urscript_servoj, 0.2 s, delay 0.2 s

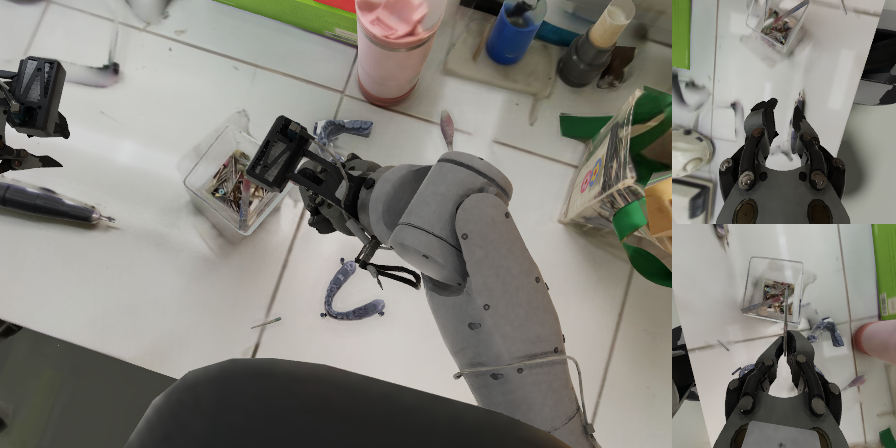R joints -58 -87 50 -90 -62 -34 73, 389 109 98, 13 61 -78, 98 -21 -1, 4. L joints -49 -48 107 -93 39 -27 43, 336 377 150, 10 -56 -82, -98 -17 0, 20. Camera 187 16 1004, 18 6 -98, 29 -96 0
servoj([-1.0080, -1.5235, 0.8746, -1.5630, -1.0760, -0.5869, 1.2674]) # right
rq_move(247) # right
servoj([-0.8508, -0.8310, 1.8647, -1.6247, 0.6823, -0.4652, 0.7580]) # left
rq_move(214) # left

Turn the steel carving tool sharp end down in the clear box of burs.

servoj([-0.9829, -1.5231, 0.8609, -1.5508, -1.0683, -0.5750, 1.2861]) # right
rq_move(255) # right
servoj([-0.8511, -0.8291, 1.8647, -1.6257, 0.6812, -0.4635, 0.7562]) # left
rq_move(212) # left
